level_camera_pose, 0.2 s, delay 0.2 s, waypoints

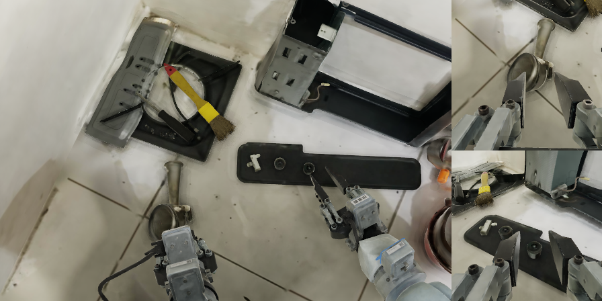R 167 1115 270, -44 38 82, 88 0 48, 30. L -78 1063 164, -19 74 64, 96 0 28, 28. Camera 1188, 0 96 27, 100 0 0
R542779318456538582588500548030 L480766291481574564596500528028

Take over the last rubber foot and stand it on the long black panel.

done
